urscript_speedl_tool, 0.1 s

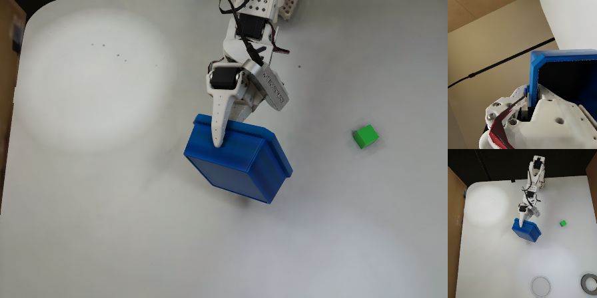R -21 432 166, -26 3 -96, 39 92 -7, 3. Camera 610, -2 94 33, 100 3 0

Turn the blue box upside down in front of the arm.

speedl(in_tool([-0.177, 0.130, 0.010, 0.60, -0.78, -0.82]), a=5)
rq_move(255)
